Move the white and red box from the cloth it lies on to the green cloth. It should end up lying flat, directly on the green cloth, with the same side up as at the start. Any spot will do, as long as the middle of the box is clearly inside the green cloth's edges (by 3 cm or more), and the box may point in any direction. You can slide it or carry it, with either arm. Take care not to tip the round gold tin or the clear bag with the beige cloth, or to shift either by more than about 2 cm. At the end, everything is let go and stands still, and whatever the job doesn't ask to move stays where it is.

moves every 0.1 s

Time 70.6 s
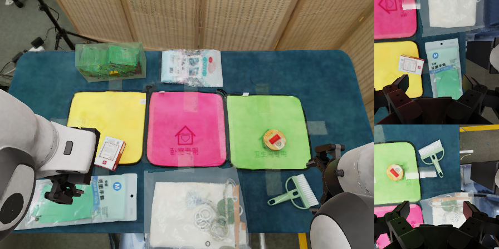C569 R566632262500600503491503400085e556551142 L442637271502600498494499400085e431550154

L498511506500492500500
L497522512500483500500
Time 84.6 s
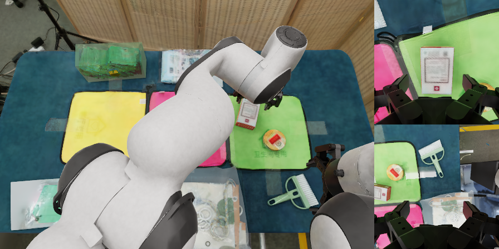C569 R566632262500600503491503400085e556551142 L555688337500600500596500473085e478592251

hold
hold
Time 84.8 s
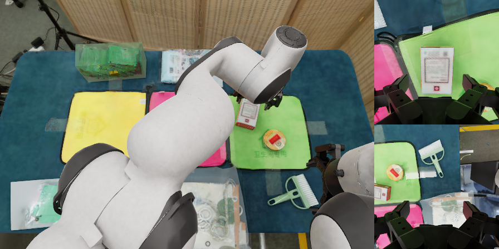C569 R566632262500600503491503400085e556551142 L555688337500600500596500473085e478592251

hold
hold
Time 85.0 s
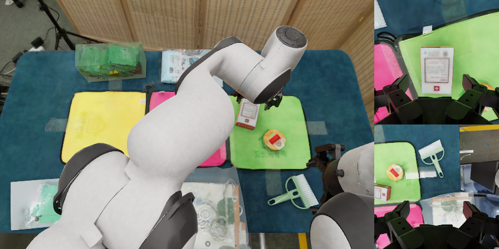C569 R566632262500600503491503400085e556551142 L555688337500600500596500473085e478592251

hold
hold
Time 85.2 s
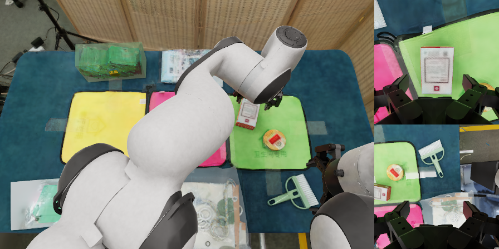C569 R566632262500600503491503400085e556551142 L555688337500600500596500473085e478592251

hold
hold
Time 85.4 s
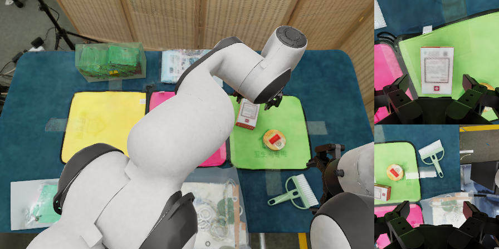C569 R566632262500600503491503400085e556551142 L555688337500600500596500473085e478592251

done
